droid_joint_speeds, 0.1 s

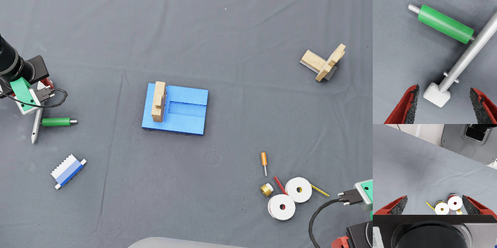R joints 39 119 -22 2 -90 78, 194 -266 194, -11 1 -99, -32 95 4, 98. L joints -24 130 -97 1 75 117, 449 393 56, -10 -12 -99, -52 85 -5, 50. Camera 206 41 921, 22 2 -97, 9 -100 0

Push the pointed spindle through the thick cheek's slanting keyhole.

[0.00, 0.00, 0.00, 0.00, 0.00, 0.00, 0.00, -0.01, 0.12, -0.13, 0.07, 0.10, 0.27, 0.49]
